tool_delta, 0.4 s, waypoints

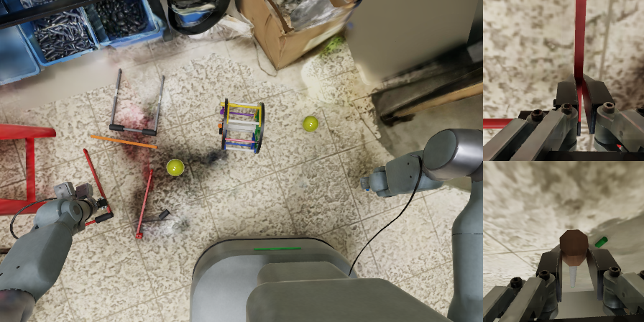R 733 1042 -9, 67 74 7, -15 5 99, 22. L -413 1040 -110, 0 100 2, 93 -1 37, 7. Camera 1105, 9 100 5, 100 -9 0

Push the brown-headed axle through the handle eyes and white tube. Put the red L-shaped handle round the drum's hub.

R451573358502512454478 L517638403484509508493
